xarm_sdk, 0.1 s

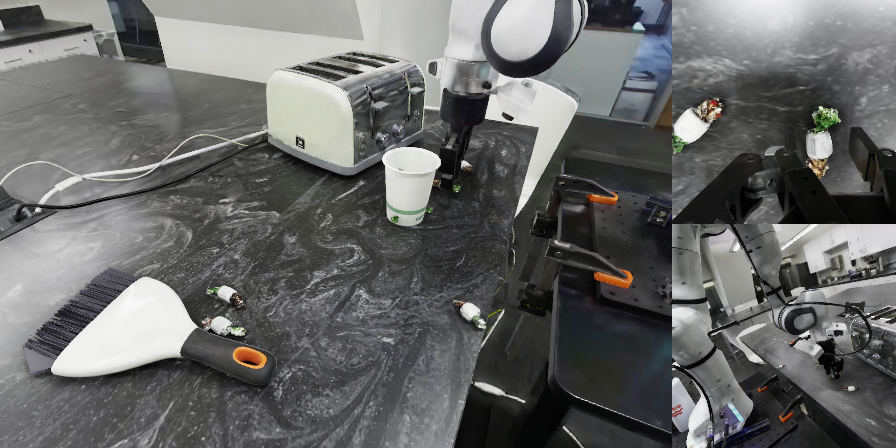R 387 -85 25, -2 1 -100, 4 100 1, 44. Camera 305 581 385, 35 -73 -59, -90 -43 0
arm.set_servo_cartesian([386.9, -84.7, 24.8, 179.6, -1.3, 177.5])
arm.set_gripper_position(423)

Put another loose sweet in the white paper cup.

arm.set_servo_cartesian([395.8, -85.2, 16.1, 179.8, -0.4, 177.8])
arm.set_gripper_position(430)
